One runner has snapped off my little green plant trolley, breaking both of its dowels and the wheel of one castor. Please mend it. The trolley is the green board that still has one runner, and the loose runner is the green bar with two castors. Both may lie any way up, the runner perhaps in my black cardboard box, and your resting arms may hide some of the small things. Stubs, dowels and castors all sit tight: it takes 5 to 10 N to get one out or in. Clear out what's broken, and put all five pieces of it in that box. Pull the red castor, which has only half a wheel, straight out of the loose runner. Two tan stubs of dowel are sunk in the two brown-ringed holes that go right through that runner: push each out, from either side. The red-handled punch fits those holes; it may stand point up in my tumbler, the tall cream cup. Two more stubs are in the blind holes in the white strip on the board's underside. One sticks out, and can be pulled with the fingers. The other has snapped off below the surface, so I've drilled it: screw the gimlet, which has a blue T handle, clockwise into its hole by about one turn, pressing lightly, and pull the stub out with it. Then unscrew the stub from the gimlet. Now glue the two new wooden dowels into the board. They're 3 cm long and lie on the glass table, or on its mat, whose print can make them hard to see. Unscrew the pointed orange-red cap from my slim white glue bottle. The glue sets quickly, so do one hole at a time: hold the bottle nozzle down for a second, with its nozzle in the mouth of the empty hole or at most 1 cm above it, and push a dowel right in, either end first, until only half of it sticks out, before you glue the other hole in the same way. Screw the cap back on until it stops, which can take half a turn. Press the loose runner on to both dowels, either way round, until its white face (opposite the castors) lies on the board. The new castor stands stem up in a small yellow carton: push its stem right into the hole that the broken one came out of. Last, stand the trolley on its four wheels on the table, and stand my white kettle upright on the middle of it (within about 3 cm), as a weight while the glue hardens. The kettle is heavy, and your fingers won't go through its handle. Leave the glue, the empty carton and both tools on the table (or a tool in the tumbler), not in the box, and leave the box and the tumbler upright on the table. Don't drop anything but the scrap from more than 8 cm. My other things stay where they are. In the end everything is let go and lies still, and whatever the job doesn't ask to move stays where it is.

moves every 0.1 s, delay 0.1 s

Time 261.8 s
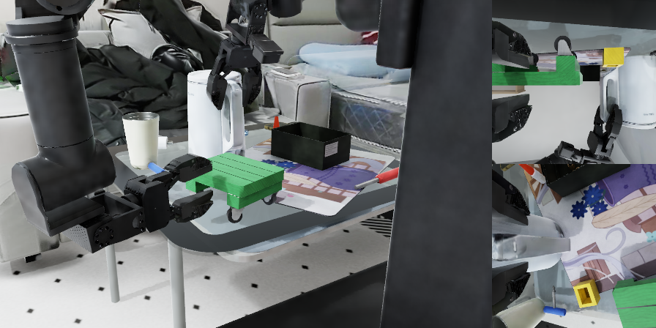C519 R491561525484595526414500448057e576468536 L485578450567500574500400500041e448493398

L495501491
L495501492
L495501492
L495501492
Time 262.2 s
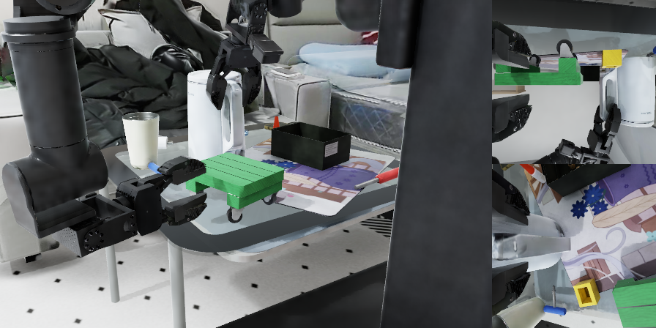C519 R491561525484595526414500448057e576468536 L483578448567500574500400500041e448493397

L496501493
R500499500500500500460 L498501496
R500499500500500500460 L501500498e502501495
R500500500500500500460 L501500498e502501495
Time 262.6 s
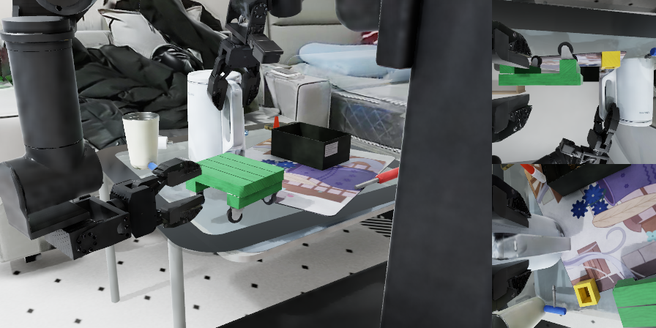C519 R490561524484595526415500448032e576468536 L482578446568500574500400500041e448493397

R501500500500500500468
R502501501500500500468
R502501501500500500469
R501500501
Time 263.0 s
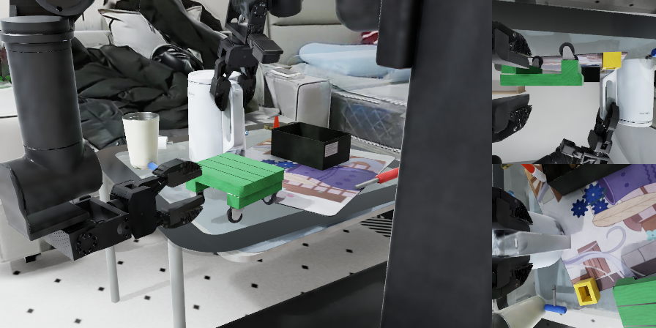C519 R490561524484595526415500448032e576468536 L482578446567500574500400500041e449493396

R501501500
hold
hold
hold
